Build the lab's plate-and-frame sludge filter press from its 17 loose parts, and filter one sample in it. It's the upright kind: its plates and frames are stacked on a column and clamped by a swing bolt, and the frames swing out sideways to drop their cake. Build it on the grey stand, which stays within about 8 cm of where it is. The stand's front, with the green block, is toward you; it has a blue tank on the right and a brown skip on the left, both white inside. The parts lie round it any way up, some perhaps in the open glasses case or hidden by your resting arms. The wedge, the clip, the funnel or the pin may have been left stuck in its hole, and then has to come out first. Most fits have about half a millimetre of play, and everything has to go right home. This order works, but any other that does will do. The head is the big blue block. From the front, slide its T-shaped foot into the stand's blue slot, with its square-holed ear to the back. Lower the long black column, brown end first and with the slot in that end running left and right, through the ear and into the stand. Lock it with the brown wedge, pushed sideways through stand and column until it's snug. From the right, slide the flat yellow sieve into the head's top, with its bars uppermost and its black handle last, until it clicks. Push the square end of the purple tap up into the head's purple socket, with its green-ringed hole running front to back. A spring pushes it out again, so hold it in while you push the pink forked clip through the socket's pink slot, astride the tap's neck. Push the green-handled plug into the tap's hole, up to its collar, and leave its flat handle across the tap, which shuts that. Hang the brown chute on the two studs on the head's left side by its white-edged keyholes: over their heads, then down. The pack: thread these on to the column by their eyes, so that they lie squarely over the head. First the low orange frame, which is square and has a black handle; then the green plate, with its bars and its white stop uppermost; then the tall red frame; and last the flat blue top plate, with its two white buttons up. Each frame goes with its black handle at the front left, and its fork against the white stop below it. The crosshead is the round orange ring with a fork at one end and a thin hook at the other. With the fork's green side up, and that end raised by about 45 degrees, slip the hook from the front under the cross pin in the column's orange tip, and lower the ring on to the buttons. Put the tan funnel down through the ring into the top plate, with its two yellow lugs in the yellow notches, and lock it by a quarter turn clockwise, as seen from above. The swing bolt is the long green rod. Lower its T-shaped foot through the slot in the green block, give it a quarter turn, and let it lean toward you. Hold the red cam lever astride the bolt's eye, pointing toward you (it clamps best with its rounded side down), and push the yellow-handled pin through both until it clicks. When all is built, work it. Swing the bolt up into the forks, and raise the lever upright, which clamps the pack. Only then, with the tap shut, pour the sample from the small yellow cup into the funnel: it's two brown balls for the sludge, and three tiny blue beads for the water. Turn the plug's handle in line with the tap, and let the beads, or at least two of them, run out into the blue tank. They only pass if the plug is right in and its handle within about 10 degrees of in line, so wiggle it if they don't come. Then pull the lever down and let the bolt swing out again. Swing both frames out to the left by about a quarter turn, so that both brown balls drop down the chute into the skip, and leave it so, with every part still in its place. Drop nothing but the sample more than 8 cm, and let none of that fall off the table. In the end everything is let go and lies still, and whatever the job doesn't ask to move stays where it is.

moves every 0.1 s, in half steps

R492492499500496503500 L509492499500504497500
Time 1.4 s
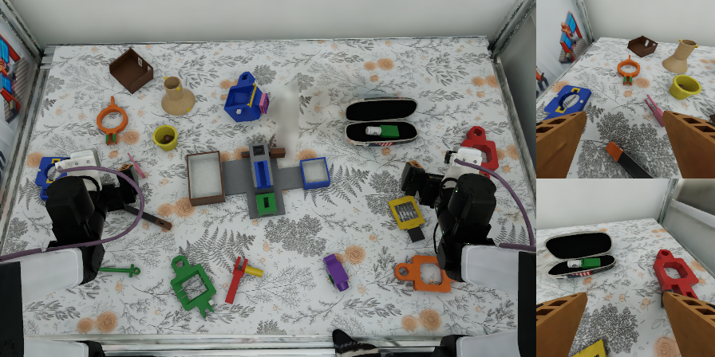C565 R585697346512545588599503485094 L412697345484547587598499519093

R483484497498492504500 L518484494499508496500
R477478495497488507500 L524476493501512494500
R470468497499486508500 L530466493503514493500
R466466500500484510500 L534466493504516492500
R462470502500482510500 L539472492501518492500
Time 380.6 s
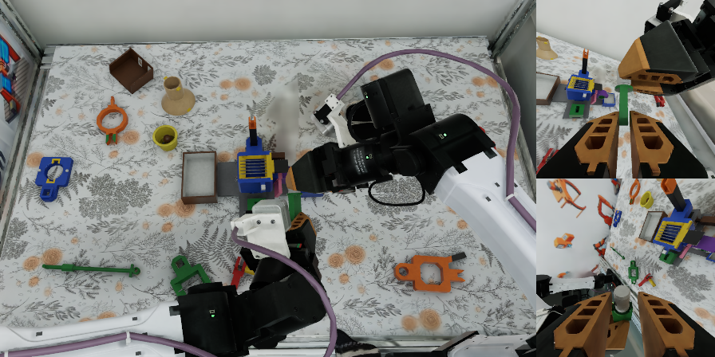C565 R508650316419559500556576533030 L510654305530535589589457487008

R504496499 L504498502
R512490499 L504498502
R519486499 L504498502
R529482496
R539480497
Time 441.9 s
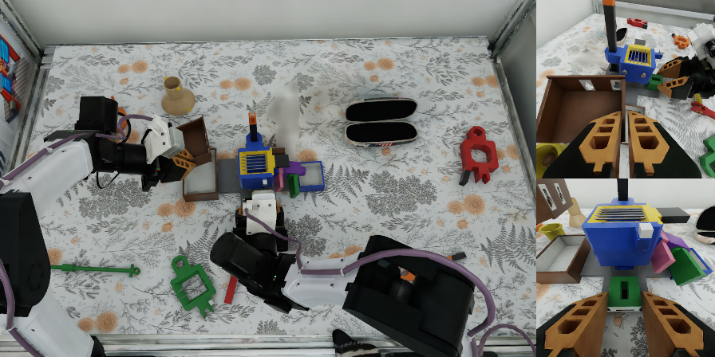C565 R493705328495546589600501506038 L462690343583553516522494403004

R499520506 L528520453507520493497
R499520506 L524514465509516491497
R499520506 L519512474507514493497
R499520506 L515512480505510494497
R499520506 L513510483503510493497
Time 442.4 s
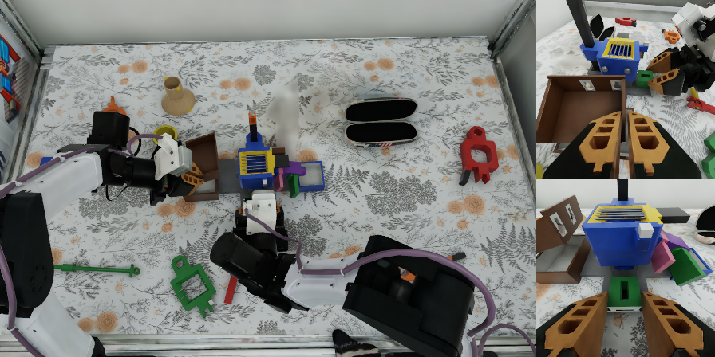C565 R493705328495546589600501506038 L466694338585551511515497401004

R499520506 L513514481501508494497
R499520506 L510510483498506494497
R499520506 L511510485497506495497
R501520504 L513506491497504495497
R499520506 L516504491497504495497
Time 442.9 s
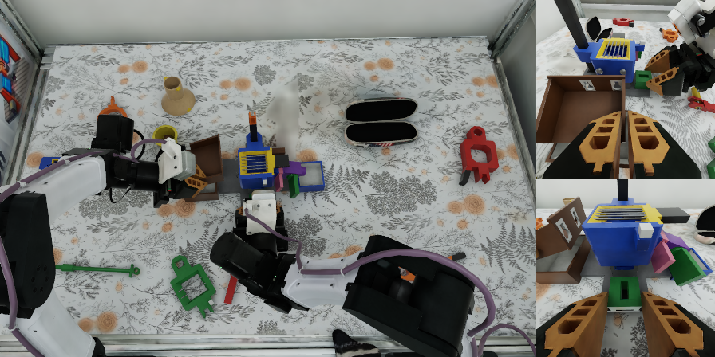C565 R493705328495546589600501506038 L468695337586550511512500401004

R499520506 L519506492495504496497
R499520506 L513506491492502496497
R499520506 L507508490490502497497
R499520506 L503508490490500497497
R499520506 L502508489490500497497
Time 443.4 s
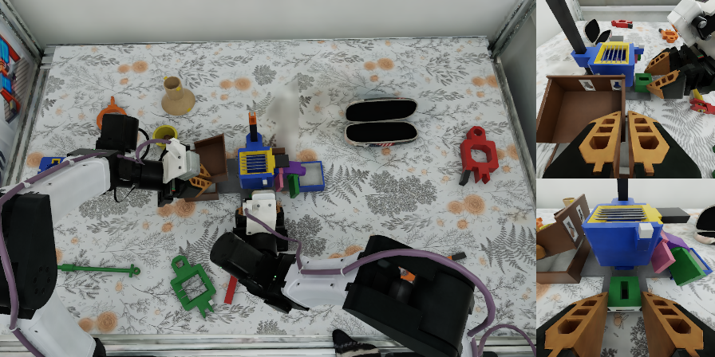C565 R493705328495546589600501506038 L470695338586549511511502401004

R499520506 L502508489490500497497
R499520506 L501508487490500497497
R499520506 L500508490490502497497
R499520506 L501506492492502499497
R499520506 L500506493492500499497
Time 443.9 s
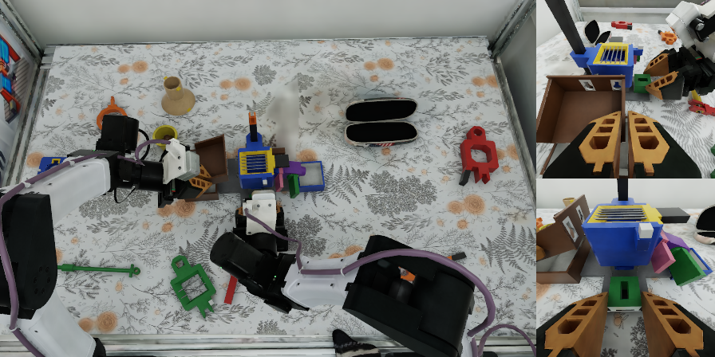C565 R493705328495546589600501506038 L470695337587549510511501401004

R501520504 L499508496494500499497
R499520506 L499508496
R499520506 L499508496
R499520506 L498504497
R499520506
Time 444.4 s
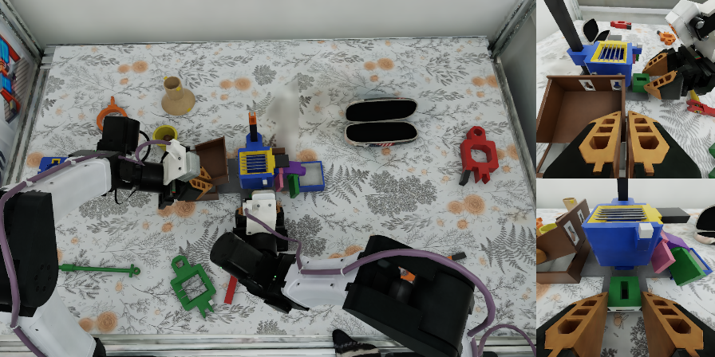C565 R493705328495546589600501506038 L470695337587548509511498401004

R499520506
R499520506
R499520506
R499520506
R502514503 L501500502501504502497
R503508500 L504500502503506500497
R503508500 L505498504503506500497
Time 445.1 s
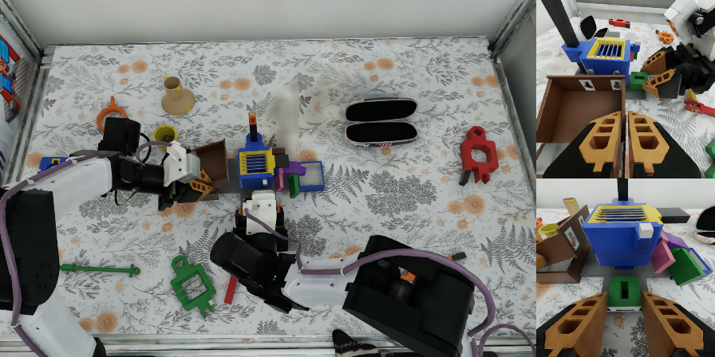C565 R493705328495546589600501506038 L470697335587549507510496401004

R503508500 L506492508506508501497
R503508500 L508488511509510499497
R503508500 L510488510509508499497
R503508500 L512492506507506500497
R503508500 L512492503506504501497
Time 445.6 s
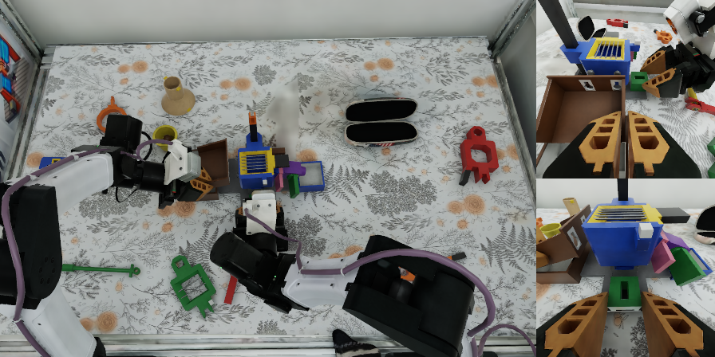C565 R493705328495546589600501506038 L470697336587549505508497400004

R503508500 L515490504506504501497
R503508500 L515490507506504501497
R503508500 L515490507506502501497
R503508500 L511490509506502501497
R503508500 L508492511506502501497
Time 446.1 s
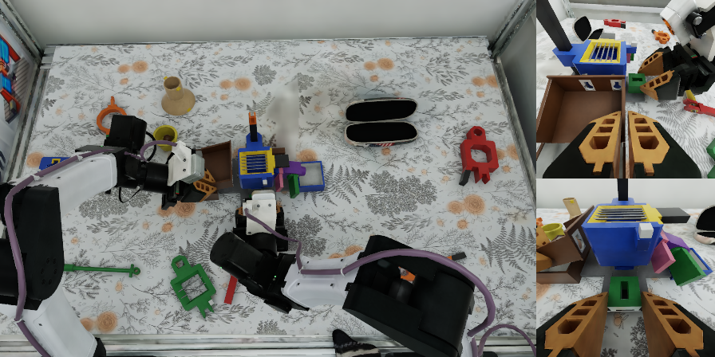C565 R493705328495546589600501506038 L472697335587549504506497400004

R503508500 L507492513507500500497
R503508500 L507490513507500500497
R503508500 L507490513507500500497
R503508500 L505492511
R503508500 L504492512
R503508500 L501494512
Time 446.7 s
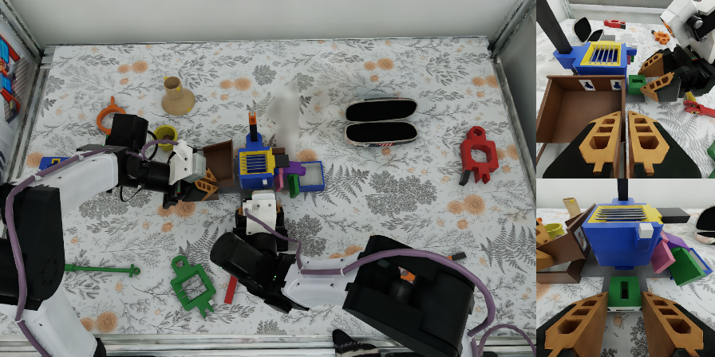C565 R493705328495546589600501506038 L473696336587549504506497400004

R503508500 L500496507
R503508500 L501498504
R503508500
R503508500
R503508500
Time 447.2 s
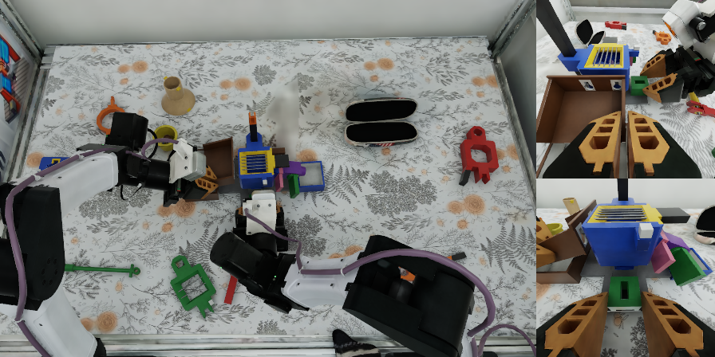C565 R493705328495546589600501506038 L473696337587548505506499400004

R503508500
R503508500 L500500500
R503508500 L503498500
R503508500 L503498500
R503508500 L504498502
R503508500 L504498502
R503508500 L505498504
R503508500 L505498504
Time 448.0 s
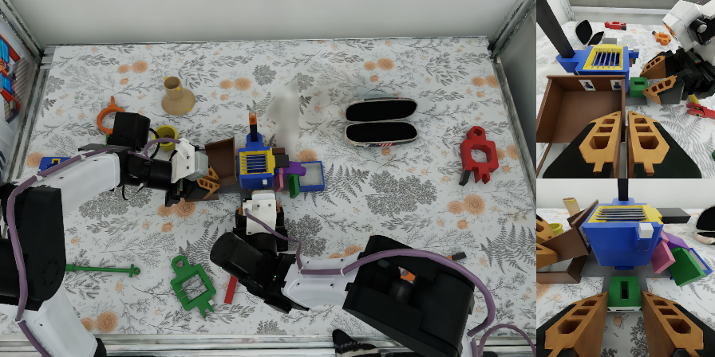C565 R493705328495546589600501506038 L474695337588548504506498400004

R503508500 L505498504
R503508500 L507498503
R503508500 L508500501
R503508500 L510500503
R503508500 L511500502
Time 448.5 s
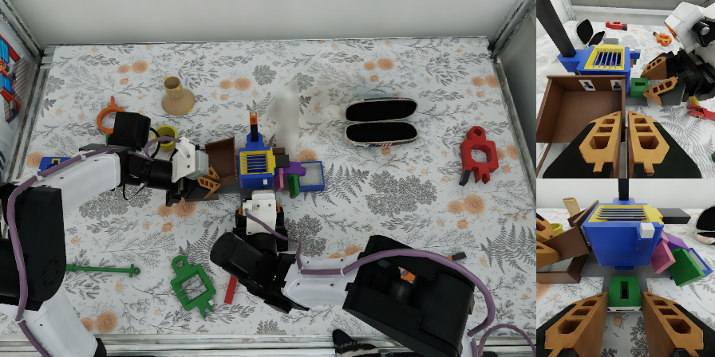C565 R493705328495546589600501506038 L474695337588548504507497400004

R503508500 L511498502
R503508500 L511500502
R503508500 L511500502
R503508500 L510500500
R503508500 L510500500
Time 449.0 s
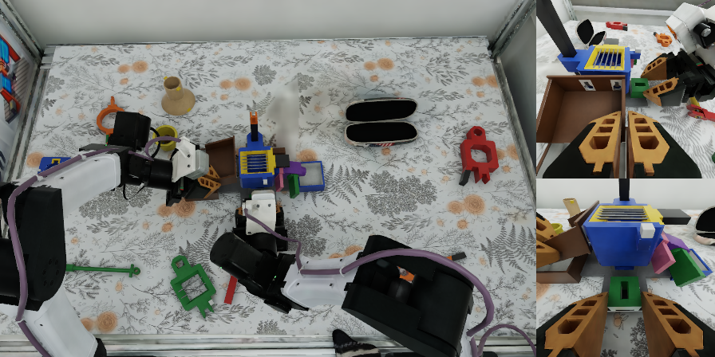C565 R493705328495545589600500506038 L474695337588548505507497400004

R503508500 L508500501
R502508499 L507500500
R502508499 L507500500
R502508499 L507500500
R502508499 L507500500
R502508499 L507500500
R502508499 L507500500
R502508499 L507500500
R502508499 L506500498
R502508499 L506500498
R502508499 L506500498
R502508499 L507500500504504502497
R502508499 L507498500504506502497
R502508499 L506498501505506504497
R502508499 L506498501505508504497
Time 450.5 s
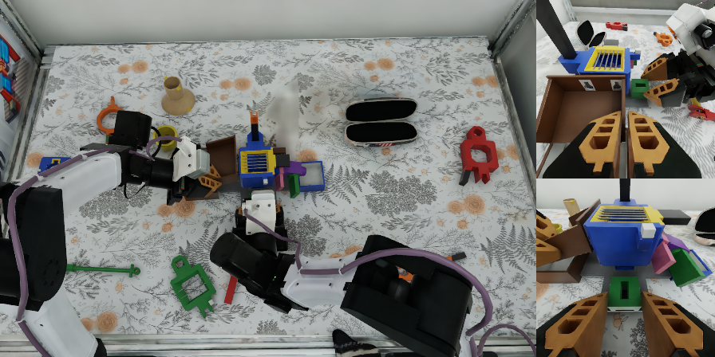C565 R493705329495545589600500505038 L475695337588548505507498400004

R502508499 L504498499503508505497
R502508499 L499500498501506504497
R502508499 L497502495
R500508497 L498504494
R500508497 L499502496
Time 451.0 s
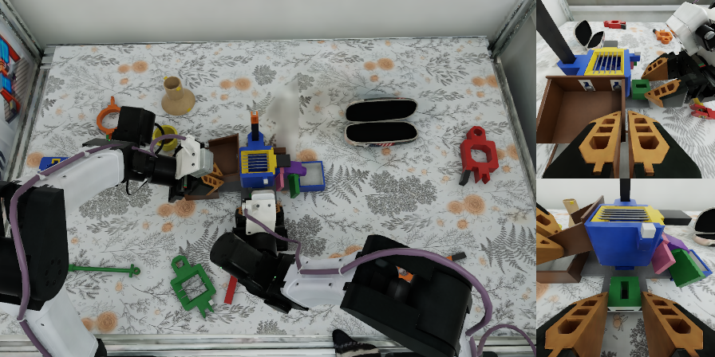C565 R493705329495545589600500505038 L476695338586550504504501400004

R502508499
R502508499 L502502496
R502508499 L502502496
R500508497 L502502496
R502508499 L502502496
R502506499 L502502496
R500508497 L502502496
R500508497
R502508499
R502508499
R502508499
R502508499
R502508499
R502508499
R502508499
R500508497
R500508497 L500504497
R500508497 L500506497
R502508499 L500510497
R502508499 L500512497
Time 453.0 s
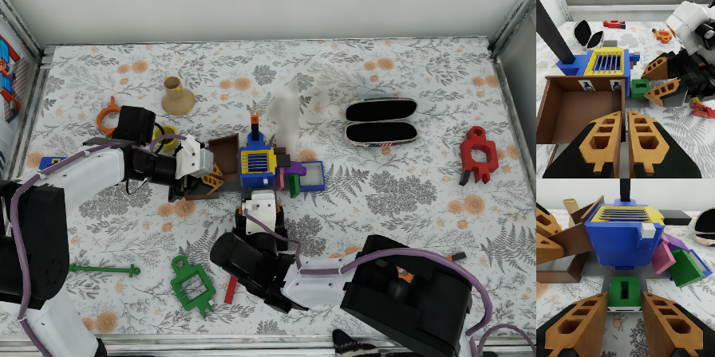C565 R493705329495545589600500505038 L476695338586550503503501400004

R500508497 L500514497
R500508497 L500516497
R502508499 L500518497
R502508499 L499520496
R500508497 L499524496
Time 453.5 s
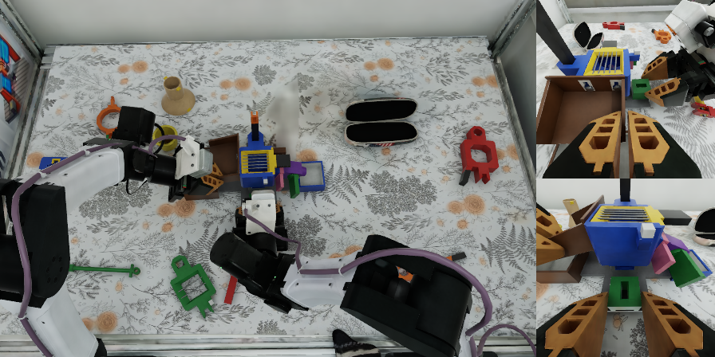C565 R493705329495545589600500505038 L476695338587549503502502400004

R500508497 L501526494
R500508497 L501528494
R502508499 L500530493495498503497
R502508499 L500528493495498503497
R500508497 L500528493495498503497
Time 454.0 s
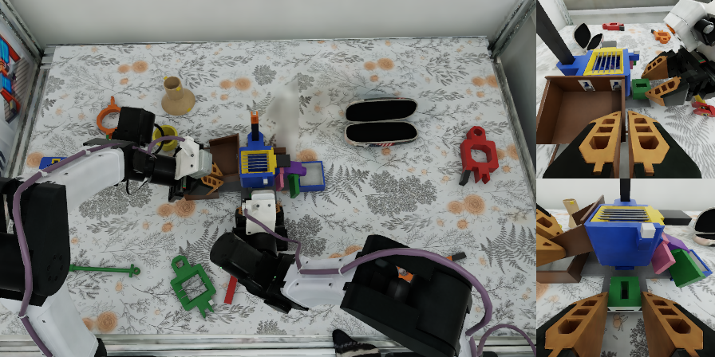C565 R493705329495545589600500505038 L476695338588548503502503400004

R500508497 L500528493493498505497
R502508499 L500528493493498505497
R502508499 L500528493493498505497
R500508497 L500528493493498505497
R500508497 L500528493493498505497
R502508499 L500526493493496505497
R502508499 L500526493493496505497
R500508497 L500526493493498505497
R500508497 L500526493493498505497
R502508499 L500526493493496505497
R502508499 L500526493493496505497
R500508497 L500522493493496507497
R500508497 L500518493491496509497
R502508499 L498514494491496511497
R502508499 L499508496492496513497
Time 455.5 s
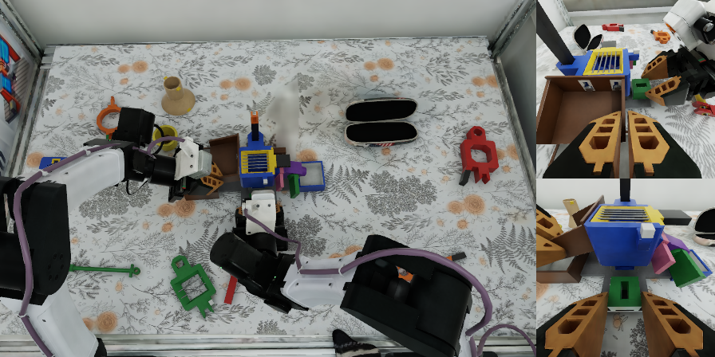C565 R493705329495545589600500505038 L476695338588548503501503400004

R502508499 L499504496490494514497
R500508497 L498500497492494516497
R500508497 L498504497492494516497
R502508499 L498506497492494516497
R502508499 L498510497493494515497
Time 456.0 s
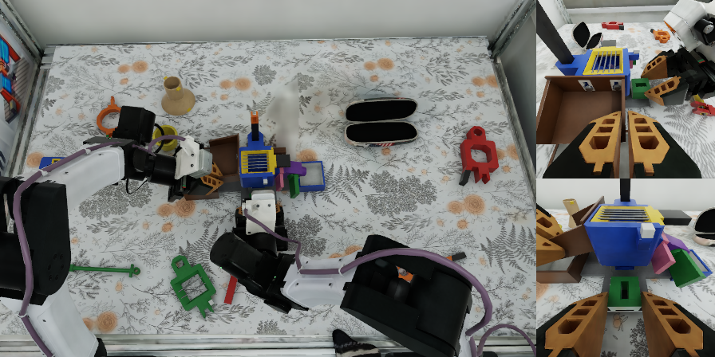C565 R493705329495545589600500505038 L475695338587549502501502400004

R500508497 L498512497493494515497
R500508497 L498514497493494515497
R502508499 L497518495493494515497
R502508499 L497520495493494515497
R500508497 L497522495493494517497
R500508497 L495524496493494517497
R502508499 L495528496492494516497
R502508499 L494530495492494516497
R500508497 L494532495492492516497
R500508497 L494532495492492516497
R502508499 L494532495492492516497
R500508497 L494532495492492516497
R500508497 L494532495492492516497
R500508497 L494532495492494516497
R502508499 L494532495490494517497
R502508499 L494532495492494516497
R502508499 L494532495492492516497
R500508497 L494532495492492516497
R502508499 L494532495492492516497
R500508497 L494532495492494516497
R502508499 L494532495490494517497
R502508499 L494532495492494516497
R500508497 L494526495492492516497
R500508497 L497520495492492516497
R500508497 L498514494492492513497
R500508497 L498508494492494513497
R500508497 L501504494494494512497
R502508499 L501498494494494512497
R502508499 L503498493494494512497
R500508497 L503498493494494509497
R502508499 L504498492494494509497
R500508497 L507498493494496509497
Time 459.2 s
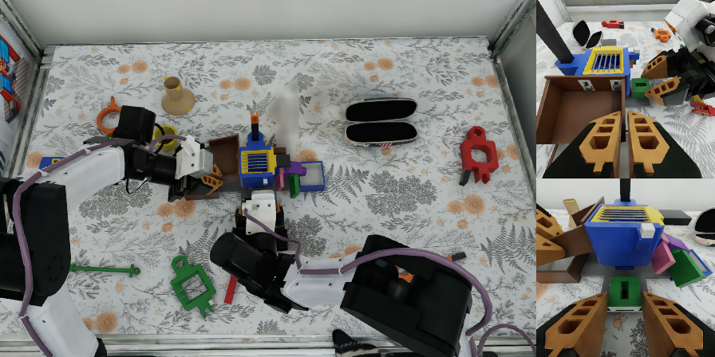C565 R493705329495545589600500505038 L475695338587550502502502400003

R500508497 L507498493494496509497
R502508499 L505498494496496508497
R502508499 L505498494496496508497
R502508499 L505498494496496508497
R500508497 L505498494496496508497
R500508497 L505498494494496509497
R502508499 L505498494496496508497
R502508499 L505498494496496508497
R500506497 L505498494496496508497
R500508497 L505498494496496508497
R502508499 L505498494496496508497
R502508499 L505498494496496508497
R500508497 L505498494496496508497
R500508497 L505498494496498505497
R500506497 L504498495
R502508499 L504498495498500501497
R500508497 L502498496
R500508497 L502496496500500500497
R502508499 L505494497
R502508499 L505492497
R502508499 L505492497
R500508497 L505490497500502500497
R500506497 L507488495
R502508499 L507488495
R502508499 L507488495
R500508497 L507488495
R500508497 L507488495
R500508497 L505488497
R502506499 L505488497
R502508499 L506490498
R500508497 L506490498
